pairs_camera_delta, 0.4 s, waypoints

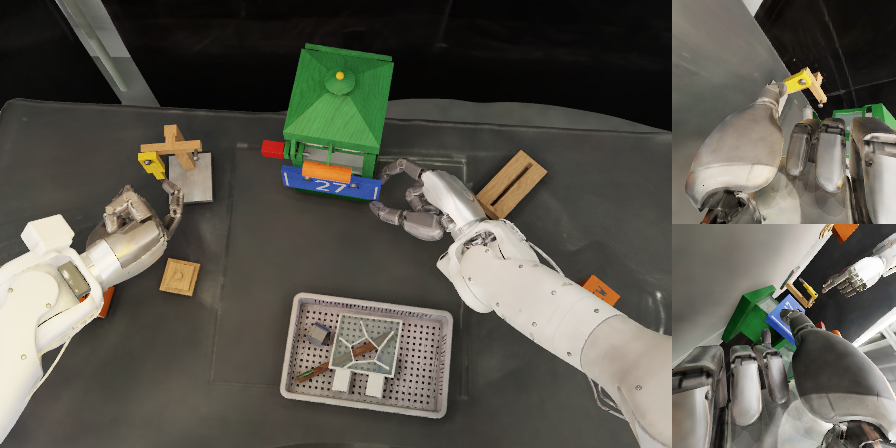R 67 -47 946, -85 -5 52, -25 91 -32, 30, tips -49 -74 199, -46 -112 198, -25 -77 96, -5 -80 91, 13 -87 82. L -271 -51 872, -6 -85 53, 99 -12 -8, 44, tips -49 69 197, -48 122 198, -25 77 98, -4 79 93, 14 85 83. Camera 950, 0 -30 -95

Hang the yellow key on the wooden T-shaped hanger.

R: position x=+15 y=+1 z=-5 rotation rx=+0.1 ry=+0.1 rz=-0.1 grip=+2 thumb thumb_x=+0 thumb_y=+0 thumb_z=+0 index index_x=+0 index_y=+0 index_z=+0 ring ring_x=+0 ring_y=+0 ring_z=+0 | L: position x=+0 y=+0 z=+0 rotation rx=+0.0 ry=+0.1 rz=+0.0 grip=+3 thumb thumb_x=+0 thumb_y=+1 thumb_z=+0 index index_x=+0 index_y=-1 index_z=+0 middle middle_x=+0 middle_y=+0 middle_z=+0 ring ring_x=+0 ring_y=+0 ring_z=+0
